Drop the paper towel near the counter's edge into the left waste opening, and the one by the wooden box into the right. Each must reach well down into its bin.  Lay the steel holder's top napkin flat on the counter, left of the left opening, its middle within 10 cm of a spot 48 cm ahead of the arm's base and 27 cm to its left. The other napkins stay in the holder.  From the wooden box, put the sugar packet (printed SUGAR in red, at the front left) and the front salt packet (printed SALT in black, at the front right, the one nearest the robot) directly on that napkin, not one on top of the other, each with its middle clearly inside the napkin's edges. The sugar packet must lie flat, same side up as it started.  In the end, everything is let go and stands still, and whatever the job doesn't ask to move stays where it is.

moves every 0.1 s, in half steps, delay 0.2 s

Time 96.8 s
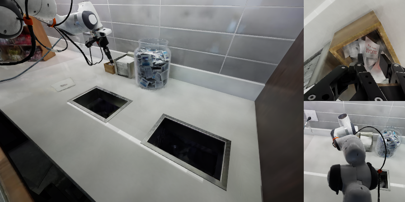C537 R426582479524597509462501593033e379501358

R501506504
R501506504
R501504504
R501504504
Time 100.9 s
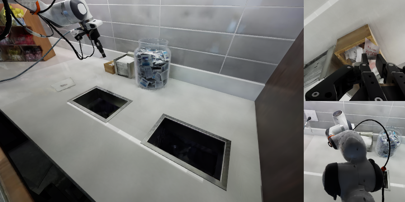C537 R411569472522597512457499590020e376480348

R347542342491486513490
R354526354494486510490
R359510365498486509490
R362502377500486508490
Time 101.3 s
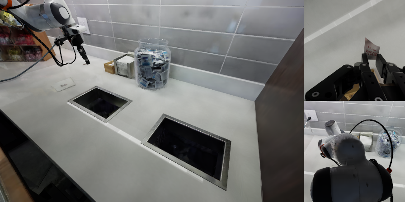C537 R388578451516598507450502586020e370465337

R366502382501486510490
R390528405502490508490
R415554429502492508490
R452564465503496505490
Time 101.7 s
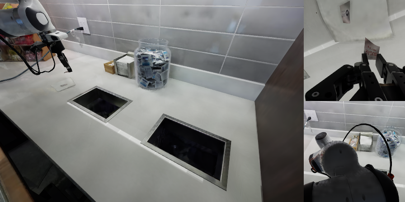C537 R367582432512599505443503582020e364457328

R477564498505498503490
R492546523507500502490
R495536536507500502490
R497518542507500502490
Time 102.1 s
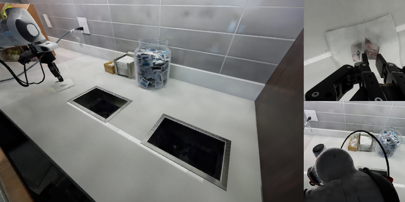C537 R361593422511599505442503581020e362456326

R497506542507500502490
R495496545505500503490
R497494542
R497494542e496510518
